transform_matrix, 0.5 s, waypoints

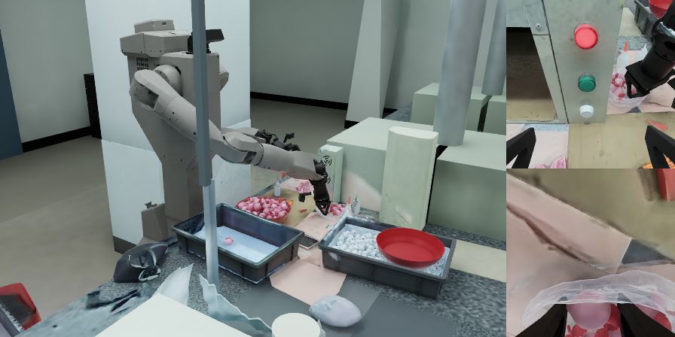R 585 264 21, 16 13 -98, -53 85 3, 41. L 375 391 197, 93 -2 -36, -2 -100 1, 89. Camera 1346 -1466 909, -52 78 -34, 83 55 0
right matrix: -0.833 -0.530 0.160 0.585 -0.514 0.848 0.130 0.264 -0.205 0.026 -0.979 0.021; gripper: 0.041
left matrix: 0.356 -0.019 0.934 0.375 0.006 -1.000 -0.022 0.391 0.935 0.013 -0.356 0.197; gripper: 0.089

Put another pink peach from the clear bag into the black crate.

right matrix: -0.833 -0.529 0.160 0.591 -0.514 0.848 0.128 0.264 -0.204 0.024 -0.979 0.040; gripper: 0.035
